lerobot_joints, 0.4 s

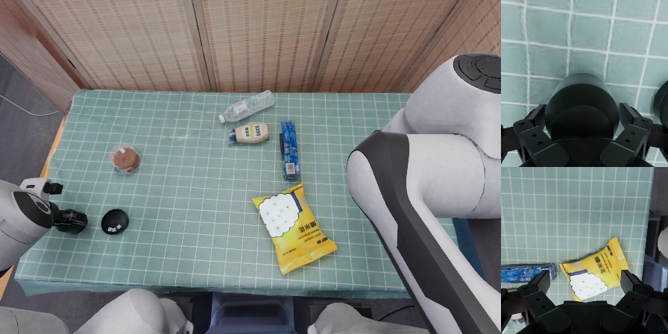R joints 0 -41 -1 -153 -1 112 45, 330 -253 322, -1 -1 -100, -100 0 1, 85. L joints 44 16 4 -149 -4 165 4, 280 577 26, -1 0 -100, 6 -100 0, 85. Camera 130 -13 872, 38 2 -92, 2 -100 -2
{"right_j1.pos": 0.2, "right_j2.pos": -40.9, "right_j3.pos": -0.8, "right_j4.pos": -152.8, "right_j5.pos": -0.9, "right_j6.pos": 111.7, "right_j7.pos": 45.0, "right_grip.pos": 100, "left_j1.pos": 44.2, "left_j2.pos": 16.4, "left_j3.pos": 4.1, "left_j4.pos": -149.0, "left_j5.pos": -4.3, "left_j6.pos": 165.0, "left_j7.pos": 4.0, "left_grip.pos": 100}

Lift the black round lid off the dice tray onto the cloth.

{"right_j1.pos": 0.2, "right_j2.pos": -40.9, "right_j3.pos": -0.8, "right_j4.pos": -152.8, "right_j5.pos": -0.9, "right_j6.pos": 111.7, "right_j7.pos": 45.0, "right_grip.pos": 100, "left_j1.pos": 44.1, "left_j2.pos": 14.3, "left_j3.pos": 4.5, "left_j4.pos": -149.5, "left_j5.pos": -4.0, "left_j6.pos": 163.5, "left_j7.pos": 3.9, "left_grip.pos": 100}
